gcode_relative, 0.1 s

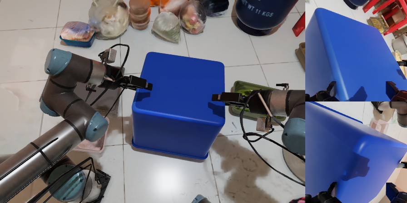R 415 -102 349, 13 77 -63, -38 62 68, 88. L 375 160 346, 36 -69 -63, -16 -71 69, 88. Camera 7 9 1016, 43 14 -89, 33 -94 1

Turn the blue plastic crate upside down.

T1 G91 G1 X-5.2 Y-1.0 Z-2.6 A0.2 B-0.9 C0.0 S87.4
T2 G91 G1 X-5.3 Y-0.8 Z-2.7 A0.1 B-0.9 C0.2 S87.6
